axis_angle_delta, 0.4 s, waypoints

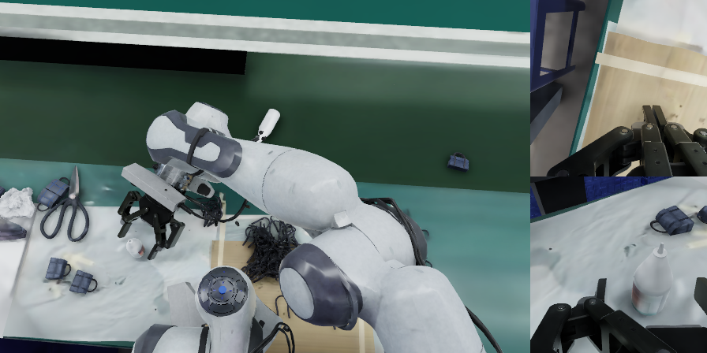R 379 274 24, -75 44 -50, 50 87 0, 80. L 241 43 32, 3 1 -100, 96 26 3, 4. Camera 95 -28 1019, 43 3 -90, 8 -100 0

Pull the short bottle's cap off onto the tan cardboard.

right position: 4.1 -2.6 3.6; rotation: -0.70 -0.66 0.26 0.7; gripper: 8.0
left position: 0.0 -0.2 -1.2; rotation: -0.73 0.62 -0.27 0.5; gripper: 0.0
